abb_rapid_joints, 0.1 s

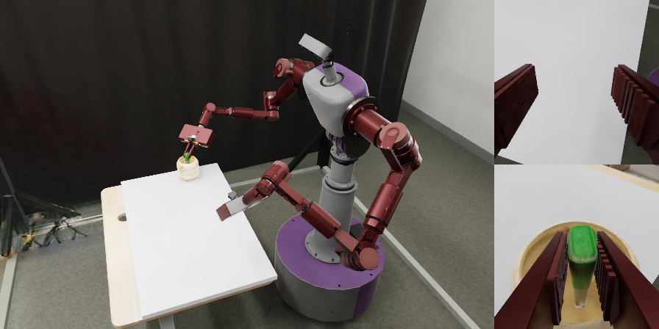R joints 126 -51 -84 -84 88 66 -60, 618 -413 115, 61 62 -49, 71 -71 0, 15. L joints 14 63 -49 -98 -74 84 22, 596 187 235, 17 -62 -77, -96 -27 1, 49. Camera 919 1185 1155, -30 -77 -56, -93 36 0
T_ROB_R: MoveAbsJ [125.6,-50.5,-83.9,-83.7,87.6,66.2,-59.7], vmax, fine, tool0;
T_ROB_R: g_MoveTo 14.9;
T_ROB_L: MoveAbsJ [13.7,63.5,-48.9,-98.2,-74.3,83.6,22.3], vmax, fine, tool0;
T_ROB_L: g_MoveTo 49.4;

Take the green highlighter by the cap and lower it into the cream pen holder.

T_ROB_R: MoveAbsJ [125.5,-50.8,-84.0,-83.1,87.8,66.1,-60.5], vmax, fine, tool0;
T_ROB_R: g_MoveTo 0.0;
T_ROB_L: MoveAbsJ [13.5,63.5,-49.1,-97.8,-74.5,83.6,22.8], vmax, fine, tool0;
T_ROB_L: g_MoveTo 50.2;
